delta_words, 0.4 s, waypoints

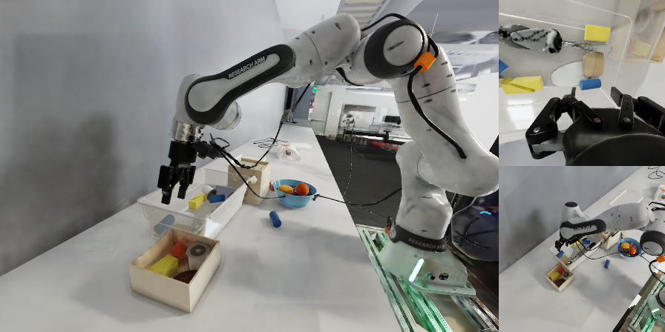R -197 270 517, -15 97 -21, -22 -24 -94, 72. Camera 366, 2 28 96, 100 -8 0

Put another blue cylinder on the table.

R left 7 down 9 near 4 tipaway 0 close 1
